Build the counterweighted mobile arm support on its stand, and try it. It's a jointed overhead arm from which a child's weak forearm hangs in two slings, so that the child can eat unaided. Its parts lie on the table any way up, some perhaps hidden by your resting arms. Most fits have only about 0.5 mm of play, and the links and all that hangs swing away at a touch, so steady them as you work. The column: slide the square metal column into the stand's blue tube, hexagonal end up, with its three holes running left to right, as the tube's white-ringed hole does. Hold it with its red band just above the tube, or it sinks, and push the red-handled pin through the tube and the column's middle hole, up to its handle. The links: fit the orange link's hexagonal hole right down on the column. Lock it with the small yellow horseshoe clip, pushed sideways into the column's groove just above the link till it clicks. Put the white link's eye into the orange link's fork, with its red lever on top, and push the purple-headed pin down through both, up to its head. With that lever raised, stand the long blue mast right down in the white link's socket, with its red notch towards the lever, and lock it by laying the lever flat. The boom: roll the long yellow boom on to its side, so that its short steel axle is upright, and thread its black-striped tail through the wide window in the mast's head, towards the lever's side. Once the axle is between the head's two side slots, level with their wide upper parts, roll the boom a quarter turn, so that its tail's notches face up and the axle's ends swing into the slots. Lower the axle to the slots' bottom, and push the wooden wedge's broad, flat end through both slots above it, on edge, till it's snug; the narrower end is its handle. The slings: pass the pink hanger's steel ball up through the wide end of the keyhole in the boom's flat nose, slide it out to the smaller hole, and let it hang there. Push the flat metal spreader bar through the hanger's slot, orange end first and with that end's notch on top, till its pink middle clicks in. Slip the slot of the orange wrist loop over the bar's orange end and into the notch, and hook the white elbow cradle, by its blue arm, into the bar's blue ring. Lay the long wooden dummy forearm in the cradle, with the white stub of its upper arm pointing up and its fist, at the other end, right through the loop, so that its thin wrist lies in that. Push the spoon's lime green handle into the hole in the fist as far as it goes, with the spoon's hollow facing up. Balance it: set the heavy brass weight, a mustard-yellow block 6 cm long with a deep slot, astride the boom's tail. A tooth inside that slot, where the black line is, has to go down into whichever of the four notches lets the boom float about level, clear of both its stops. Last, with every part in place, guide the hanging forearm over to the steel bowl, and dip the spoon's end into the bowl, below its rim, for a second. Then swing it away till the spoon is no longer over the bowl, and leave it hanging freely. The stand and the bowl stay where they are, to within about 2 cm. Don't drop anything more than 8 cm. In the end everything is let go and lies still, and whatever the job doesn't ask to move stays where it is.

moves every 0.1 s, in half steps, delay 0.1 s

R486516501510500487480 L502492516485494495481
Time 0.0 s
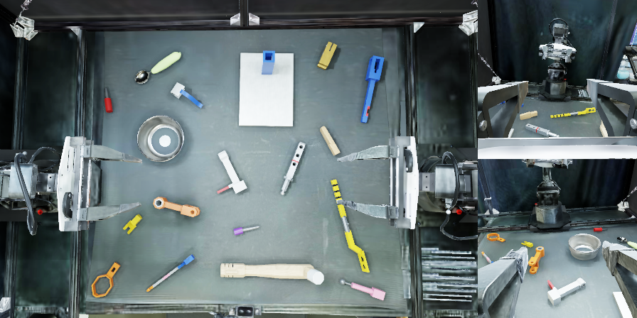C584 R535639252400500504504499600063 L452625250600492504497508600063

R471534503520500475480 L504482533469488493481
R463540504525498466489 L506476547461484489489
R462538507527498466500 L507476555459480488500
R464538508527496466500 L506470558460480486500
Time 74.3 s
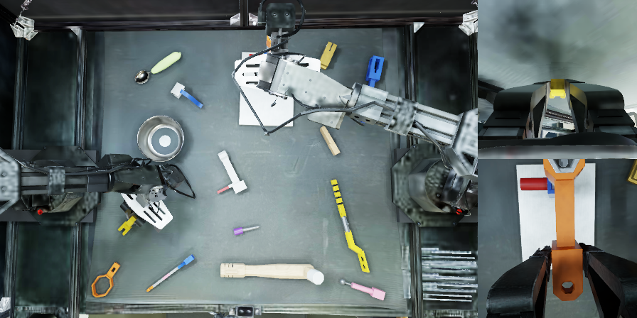C584 R507664307503592538600498498022 L425704228456579458428497570013

R499512498 L535422518510480494490
R501514497 L533442519509482494490
R500520496 L540452525510474494490
R500526496497500497490 L549456530514464492490
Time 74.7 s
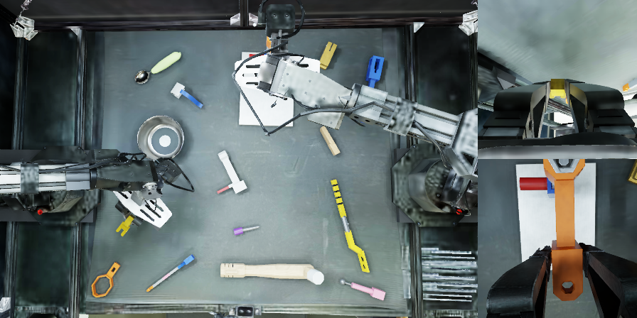C584 R507665307503592539600498498022 L428694230460581457422495562013

R502532495 L560464537516458492490
R502534493 L563476540516456492490
R503532492495502498490 L563482540516456492490
R504530490494502496490 L566482543515454490490
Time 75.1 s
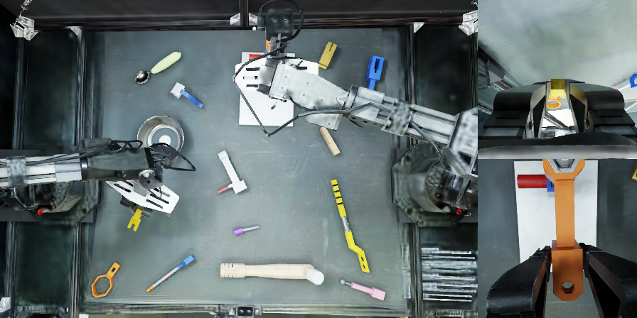C584 R507669307503592538600498498022 L436690236471585456409491541013

R503526490494500496490 L563482544513454490490
R503522490494500496490 L561480547513454490490
R503520490 L563478550513454490490
R503518492 L561476551513454490490
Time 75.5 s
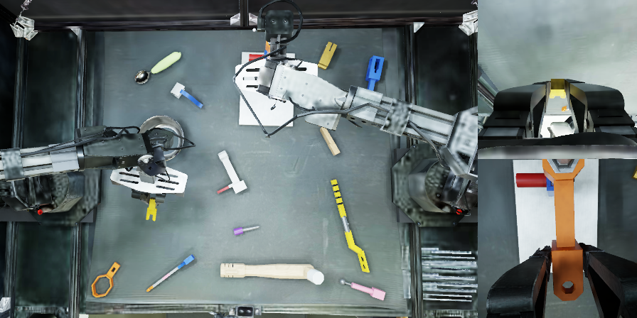C584 R507670307503592538600498498022 L444689243485589457401490514013

R500510496499500498490 L560474554511452489490
R500504500 L558474554511452489490
R500500500502500499490 L557472557509452490490
R499496503 L555468558509454490490
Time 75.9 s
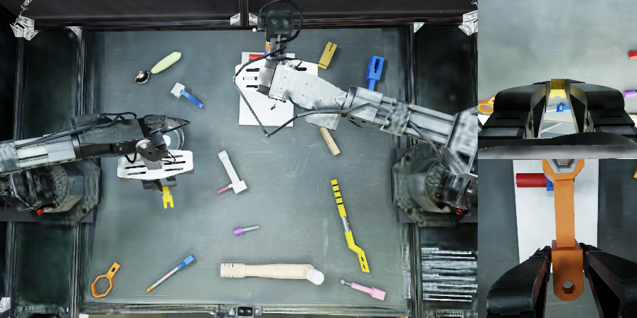C584 R507670307503592538600498498022 L451686251499592460401492485013

L553466563509452490490
L551466564508452488490
L548464567508452488490
L548462567508452488490
